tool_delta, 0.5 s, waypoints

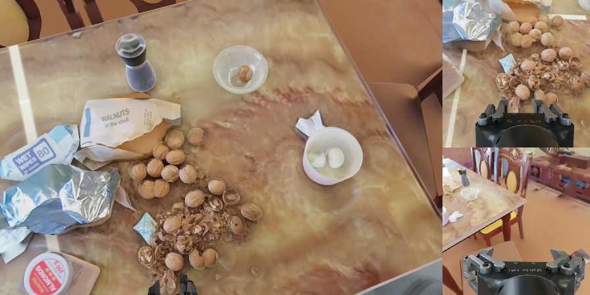R 768 463 502, -71 60 36, 44 -1 90, 102. L -82 684 27, -10 86 50, 95 -8 31, 43. Camera 757, 1 93 37, 100 -1 0

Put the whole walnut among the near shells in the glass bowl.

L500506564500500500499
